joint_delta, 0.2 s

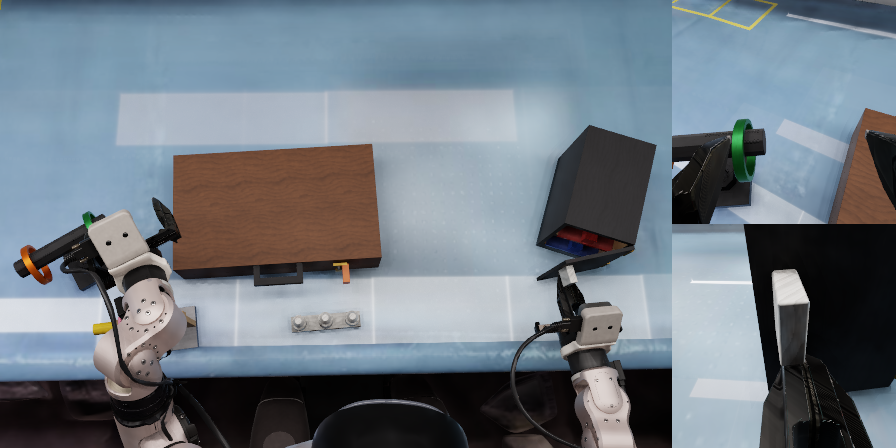R joints 21 -52 9 1 51 -21 6, 259 -287 56, 96 9 -25, 9 -100 -1, 0. L joints -19 33 27 -31 -74 69 62, 319 301 156, 78 42 -47, 47 -88 0, 83. Camera 98 33 940, 27 0 -96, 0 -100 0

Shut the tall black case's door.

R437497520529496532517500 L500500500500500500500501
